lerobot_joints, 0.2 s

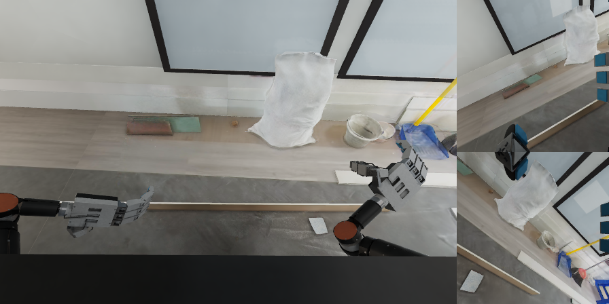R joints 113 -86 22 34 -65 -104 -14, 558 -508 667, 66 11 -74, -14 99 2, 142, tips -101 -34 150, -164 -200 127, -135 -219 125, -105 -237 123. L joints -80 -76 -123 86 -70 -107 -4, 462 431 576, 88 29 -38, 28 -96 -6, 144, tips -104 35 147, -157 205 127, -127 222 126, -95 235 127. Torso joints 385. Base. Camera 131 -2 1324, 59 0 -81, 0 -100 0
{"right_j1.pos": 113.3, "right_j2.pos": -85.8, "right_j3.pos": 21.8, "right_j4.pos": 34.4, "right_j5.pos": -65.2, "right_j6.pos": -103.8, "right_j7.pos": -14.2, "right_grip.pos": 100, "right_thumb_x.pos": -101.4, "right_thumb_y.pos": -33.8, "right_thumb_z.pos": 149.5, "right_index_x.pos": -163.8, "right_index_y.pos": -200.3, "right_index_z.pos": 127.0, "right_middle_x.pos": -134.6, "right_middle_y.pos": -218.8, "right_middle_z.pos": 124.8, "right_ring_x.pos": -105.3, "right_ring_y.pos": -236.9, "right_ring_z.pos": 122.9, "left_j1.pos": -79.9, "left_j2.pos": -76.0, "left_j3.pos": -123.3, "left_j4.pos": 86.3, "left_j5.pos": -69.6, "left_j6.pos": -106.7, "left_j7.pos": -3.6, "left_grip.pos": 100, "left_thumb_x.pos": -104.3, "left_thumb_y.pos": 35.4, "left_thumb_z.pos": 147.1, "left_index_x.pos": -157.1, "left_index_y.pos": 204.9, "left_index_z.pos": 127.0, "left_middle_x.pos": -126.8, "left_middle_y.pos": 221.5, "left_middle_z.pos": 126.3, "left_ring_x.pos": -94.8, "left_ring_y.pos": 234.8, "left_ring_z.pos": 126.8, "t1.pos": 385.0, "forward.pos": 0.0, "left.pos": 0.0, "turn_left.pos": 0.0}

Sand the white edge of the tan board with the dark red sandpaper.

{"right_j1.pos": 113.3, "right_j2.pos": -85.8, "right_j3.pos": 21.8, "right_j4.pos": 34.4, "right_j5.pos": -65.2, "right_j6.pos": -103.8, "right_j7.pos": -14.2, "right_grip.pos": 100, "right_thumb_x.pos": -101.4, "right_thumb_y.pos": -33.9, "right_thumb_z.pos": 149.5, "right_index_x.pos": -163.8, "right_index_y.pos": -200.3, "right_index_z.pos": 127.0, "right_middle_x.pos": -134.6, "right_middle_y.pos": -218.8, "right_middle_z.pos": 124.8, "right_ring_x.pos": -105.3, "right_ring_y.pos": -236.9, "right_ring_z.pos": 122.9, "left_j1.pos": -79.9, "left_j2.pos": -76.0, "left_j3.pos": -123.3, "left_j4.pos": 86.3, "left_j5.pos": -69.6, "left_j6.pos": -106.7, "left_j7.pos": -3.6, "left_grip.pos": 100, "left_thumb_x.pos": -104.3, "left_thumb_y.pos": 35.4, "left_thumb_z.pos": 147.1, "left_index_x.pos": -157.1, "left_index_y.pos": 204.9, "left_index_z.pos": 127.0, "left_middle_x.pos": -126.8, "left_middle_y.pos": 221.5, "left_middle_z.pos": 126.3, "left_ring_x.pos": -94.8, "left_ring_y.pos": 234.8, "left_ring_z.pos": 126.8, "t1.pos": 385.0, "forward.pos": 9.0, "left.pos": 5.4, "turn_left.pos": -0.2}
